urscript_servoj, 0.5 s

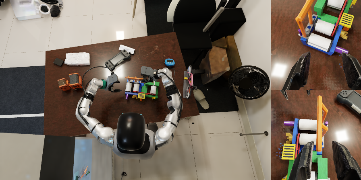R joints -85 -39 51 43 32 18 72, 381 -45 176, 11 75 -66, 99 -13 2, 30. L joints -79 68 -75 24 -57 8 -63, 334 112 132, 13 -76 -63, -99 -17 0, 56. Camera 1 -12 1078, 31 2 -95, 1 -100 -1
servoj([-1.4864, -0.6861, 0.8834, 0.7581, 0.5646, 0.3133, 1.2642]) # right
rq_move(158) # right
servoj([-1.3871, 1.1908, -1.3078, 0.4140, -0.9905, 0.1448, -1.1018]) # left
rq_move(73) # left

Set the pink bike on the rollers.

servoj([-1.5139, -0.7140, 0.8702, 0.7468, 0.5806, 0.3329, 1.3134]) # right
rq_move(76) # left
